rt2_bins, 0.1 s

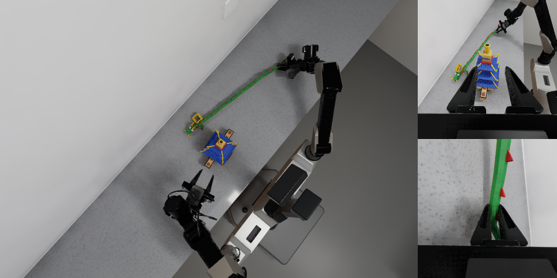R 424 -573 44, 74 35 -57, 67 -27 69, 15. L 318 133 365, 26 -93 -26, -96 -27 1, 45. Camera 294 142 1303, 11 -12 -99, -75 -67 0

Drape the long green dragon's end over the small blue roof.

0 123 113 127 128 128 128 255 128 128 128 128 128 128 139
